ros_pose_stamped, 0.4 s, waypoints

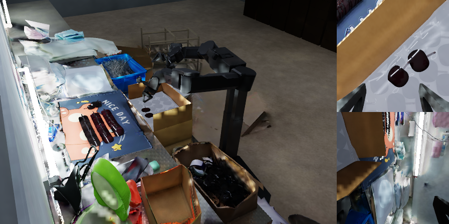R 374 -238 237, 93 2 -37, 37 -1 93, 99. L 498 -55 133, 37 -23 -90, -59 -81 -3, 65. Camera 914 1482 1116, -28 -78 -56, -94 34 0
right_pose: {position: {x: 0.3744, y: -0.2385, z: 0.2369}, orientation: {x: 0.582, y: 0.587, z: 0.406, w: 0.390}}
right_gripper: {position: 0.0992}
left_pose: {position: {x: 0.4978, y: -0.0550, z: 0.1333}, orientation: {x: 0.926, y: -0.306, z: 0.215, w: 0.054}}
left_gripper: {position: 0.0653}

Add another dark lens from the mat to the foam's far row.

right_pose: {position: {x: 0.3739, y: -0.2376, z: 0.2389}, orientation: {x: 0.582, y: 0.587, z: 0.406, w: 0.390}}
right_gripper: {position: 0.0999}
left_pose: {position: {x: 0.6375, y: 0.0462, z: 0.1402}, orientation: {x: 0.925, y: -0.265, z: 0.236, w: 0.135}}
left_gripper: {position: 0.0763}
